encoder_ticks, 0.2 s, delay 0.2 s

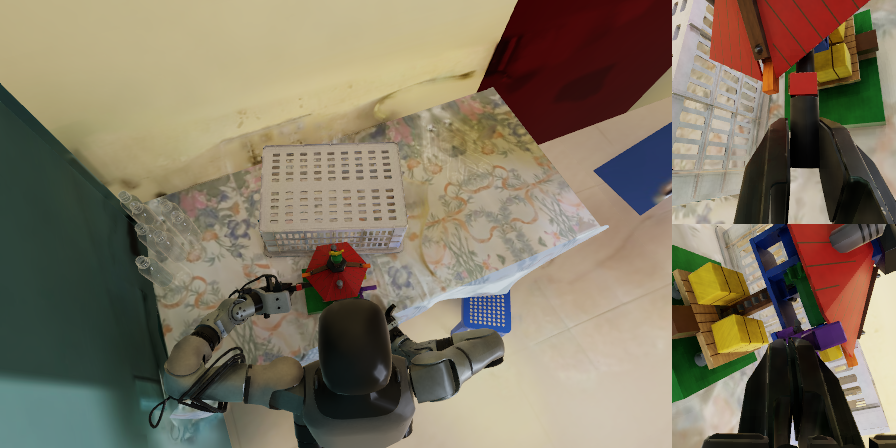R joints -39 -57 94 -35 -7 32 -51, 210 -43 139, 81 57 -16, 41 -34 85, 0. L joints -76 104 -99 -19 -32 -25 -17, 246 146 180, 42 -68 -60, -86 -9 -51, 14. Camera -43 47 1163, 43 -3 -90, -6 -100 0
1601,1403,3119,1655,1970,2412,1463,0,1187,3232,923,1835,1688,1761,1857,14

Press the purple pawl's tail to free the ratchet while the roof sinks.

1605,1419,3122,1693,1966,2390,1455,0,1220,3234,898,1815,1731,1754,1922,0
